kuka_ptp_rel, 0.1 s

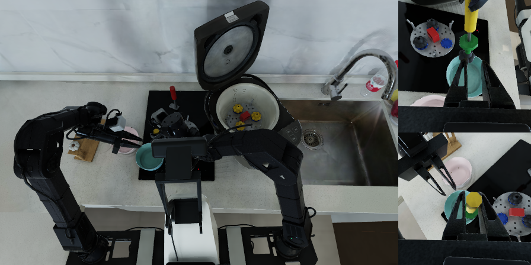R joints 61 110 -76 -11 -15 5, 317 101 417, 48 65 -58, 68 -70 -21, 17. L joints -3 104 -72 46 -59 85, 303 172 371, -12 -87 -49, -98 2 20, 17. Camera 20 -43 1116, 39 0 -92, -3 -100 -1

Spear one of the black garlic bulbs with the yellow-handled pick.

R: PTP_REL {A1 0.15, A2 0.53, A3 0.25, A4 -0.58, A5 -0.05, A6 0.35}
R: GRIP(0.0)
L: GRIP(15.8)
